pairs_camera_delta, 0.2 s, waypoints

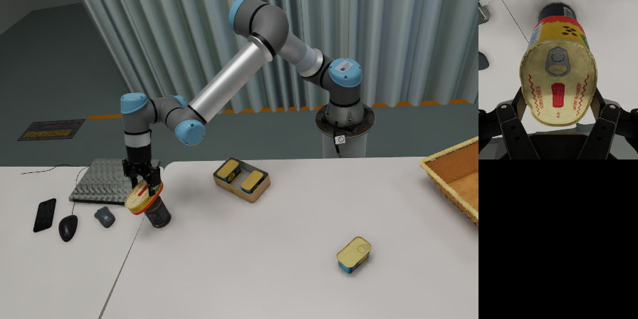R -312 103 1124, -2 91 41, 85 23 -48, 73. Camera 954, -20 -69 -70

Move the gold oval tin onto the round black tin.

position x=+0 y=+2 z=+3 rotation rx=-0.1 ry=+0.0 rz=+0.0 grip=-41
